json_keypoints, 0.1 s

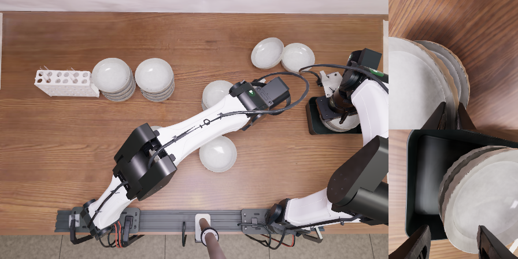R 317 -424 99, 7 -29 -96, 20 -93 29, 39. L 326 -128 96, 40 2 -92, -64 -71 -30, 10. Camera 59 -4 785, 28 -1 -96, 1 -100 1
{"right": {"points": [308.7, -389.7, 213.8, 310.8, -396.6, 90.5, 322.7, -451.6, 107.8]}, "left": {"points": [278.2, -130.9, 206.1, 316.8, -138.9, 91.7, 336.0, -117.7, 100.7]}}

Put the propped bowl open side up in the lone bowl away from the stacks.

{"right": {"points": [309.0, -391.1, 197.6, 310.9, -397.2, 74.3, 322.9, -451.7, 91.0]}, "left": {"points": [277.8, -131.7, 193.5, 320.0, -137.0, 80.9, 332.7, -122.8, 86.8]}}
